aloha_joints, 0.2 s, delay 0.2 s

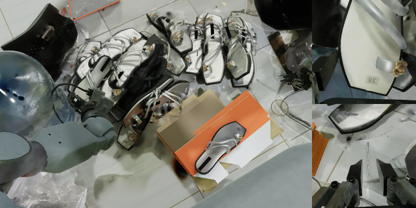R joints -45 13 -54 56 74 23 -33, 301 -603 113, 52 27 -81, 45 -89 -1, 21. L joints -11 -75 110 -75 -90 9 -45, 599 105 127, 73 0 -68, -55 -58 -60, 86. Camera 121 60 1191, 29 -16 -94, -48 -88 0
[-0.190, -1.315, 1.925, -1.302, -1.572, 0.154, -0.793, 0.85, -0.783, 0.220, -0.940, 0.977, 1.292, 0.402, -0.582, 0.21]

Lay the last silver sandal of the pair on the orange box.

[-0.364, -1.217, 1.874, -1.536, -1.600, 0.258, -0.845, 0.62, -0.783, 0.220, -0.940, 0.977, 1.292, 0.402, -0.582, 0.22]
